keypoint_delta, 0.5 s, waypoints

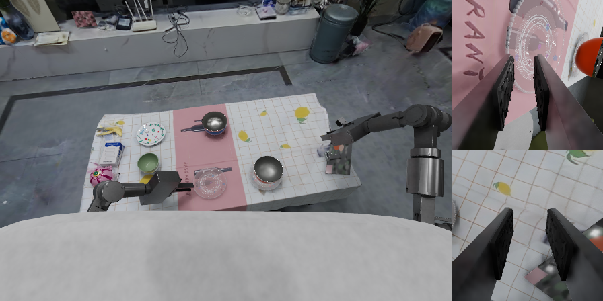R 408 718 493, -32 87 39, 85 7 53, 27. L -152 833 320, 71 64 29, 59 -77 24, 15. Base. Camera 883, 0 86 51, 100 0 0

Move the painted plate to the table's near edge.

R500500500496499498504500503 L417453614441519562454509547 B500500500
